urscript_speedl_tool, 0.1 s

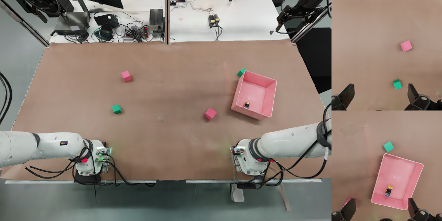R 600 464 594, 4 99 -12, 99 -5 -9, 85. L -473 380 554, -2 100 5, 100 1 7, 85. Camera 935, -1 94 35, 100 1 0

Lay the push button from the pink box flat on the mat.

speedl(in_tool([-0.037, 0.010, 0.084, 0.02, -0.07, 0.08]), a=5) # right
rq_move(1) # right
speedl(in_tool([0.000, 0.000, 0.000, 0.00, 0.00, 0.00]), a=5) # left
rq_move(1) # left
